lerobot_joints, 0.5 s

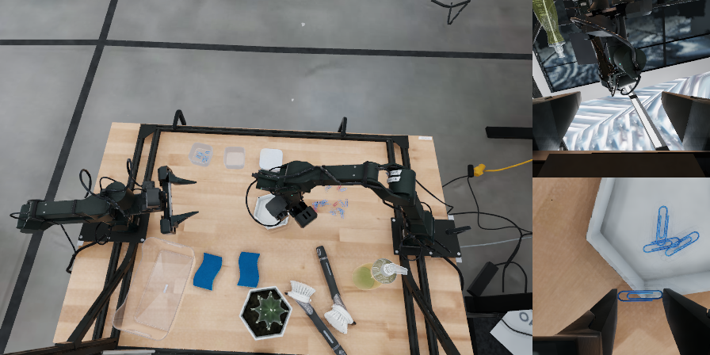R joints -10 124 93 -60 1 -50, 76 -61 54, 0 -1 -100, 77 64 -1, 30. L joints 7 0 1 1 -3 10, 37 219 202, 17 -99 3, 97 17 17, 80. Camera -253 18 1052, 39 0 -92, 5 -100 2
{"right_j1.pos": -10.2, "right_j2.pos": 123.5, "right_j3.pos": 93.0, "right_j4.pos": -59.9, "right_j5.pos": 0.7, "right_j6.pos": -50.0, "right_grip.pos": 38, "left_j1.pos": 7.2, "left_j2.pos": 0.3, "left_j3.pos": 1.0, "left_j4.pos": 1.3, "left_j5.pos": -2.9, "left_j6.pos": 9.7, "left_grip.pos": 100}

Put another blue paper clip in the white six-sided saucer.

{"right_j1.pos": -9.9, "right_j2.pos": 133.6, "right_j3.pos": 104.6, "right_j4.pos": -61.5, "right_j5.pos": 0.7, "right_j6.pos": -47.7, "right_grip.pos": 0, "left_j1.pos": 7.2, "left_j2.pos": 0.3, "left_j3.pos": 1.0, "left_j4.pos": 1.3, "left_j5.pos": -2.9, "left_j6.pos": 9.7, "left_grip.pos": 100}
